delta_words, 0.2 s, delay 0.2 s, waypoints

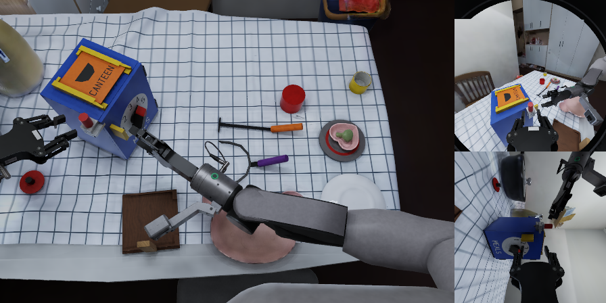R -172 675 297, -82 -1 57, 1 -100 -1, 55. L -295 603 286, 72 38 59, 63 -1 -77, 34. Camera 856, 0 93 37, 100 0 0

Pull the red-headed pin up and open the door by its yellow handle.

R left 9 down 21 near 2 cw 1 open 1 L right 0 tipaway 0 open 2
